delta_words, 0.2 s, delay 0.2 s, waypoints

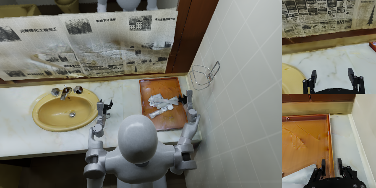R 344 1286 653, -9 48 87, 100 0 10, 27. L -269 1183 557, 5 24 97, 100 0 -5, 71. Camera 1320, 0 89 46, 100 0 0

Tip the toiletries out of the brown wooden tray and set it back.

R right 2 down 14 near 2 cw 1 close 9
